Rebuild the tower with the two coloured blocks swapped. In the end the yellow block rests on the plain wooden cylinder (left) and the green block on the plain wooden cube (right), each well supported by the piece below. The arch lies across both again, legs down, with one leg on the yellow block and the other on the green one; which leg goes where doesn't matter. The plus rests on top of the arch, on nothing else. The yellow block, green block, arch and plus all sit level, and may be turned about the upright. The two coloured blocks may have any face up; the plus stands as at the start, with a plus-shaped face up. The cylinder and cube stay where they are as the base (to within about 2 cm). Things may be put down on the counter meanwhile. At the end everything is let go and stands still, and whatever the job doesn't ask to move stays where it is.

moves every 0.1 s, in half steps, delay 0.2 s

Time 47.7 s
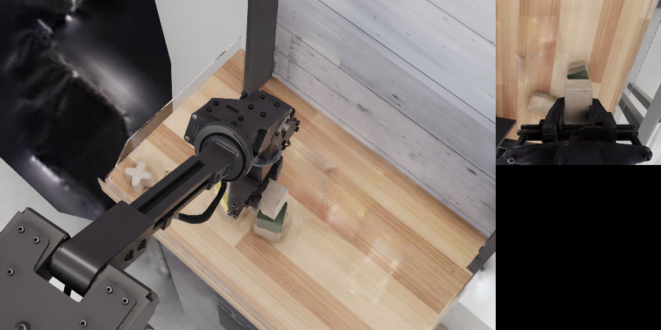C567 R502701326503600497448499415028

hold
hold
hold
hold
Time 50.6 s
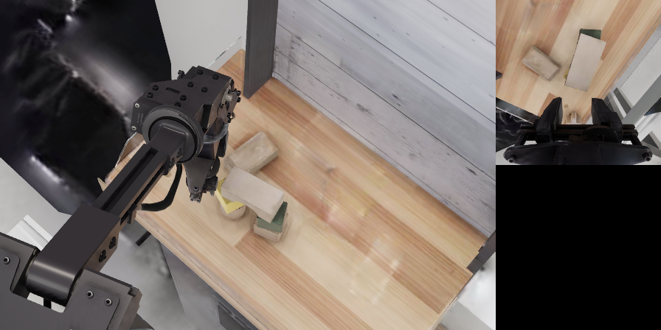C567 R489698331504600499479500402038

R451522517500464500500
R453524516498464500500
R453526516498464500500
R473518509498478500500
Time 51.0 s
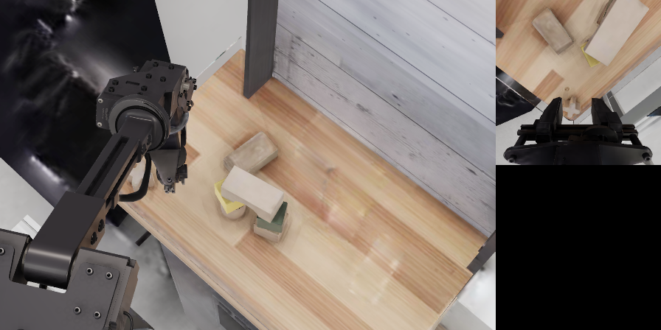C567 R480701334504600500503500400038

R476518506500480500500
R479522508500478500500
R478522506498478500500
R484520503498478500500
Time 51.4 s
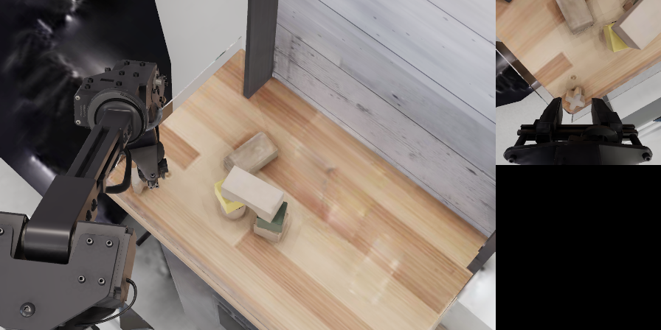C567 R475705337504600501519500402038

R490518503498480500500
R492518501498482500500
R494514503500484500500
R496514500500482500500
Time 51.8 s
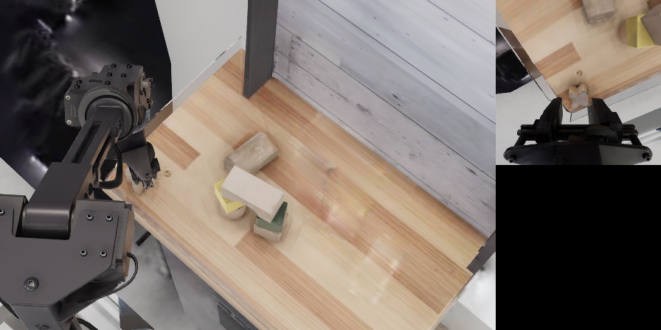C567 R472709338504600501532500405038

R498514500500476500500
R498516498498476500500
R498510500498488500500
hold
